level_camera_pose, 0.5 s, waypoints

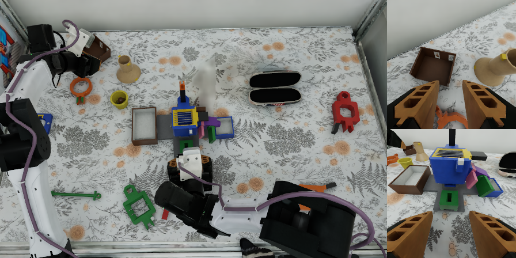R -19 801 271, -9 46 88, 99 -2 11, 62. L -334 793 611, 37 69 62, 85 1 -52, 37. Camera 845, -1 91 42, 100 1 0
R495700318491546588599498511062 L417698403537569562585501448037

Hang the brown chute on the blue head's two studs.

L420707408536569562586501449038
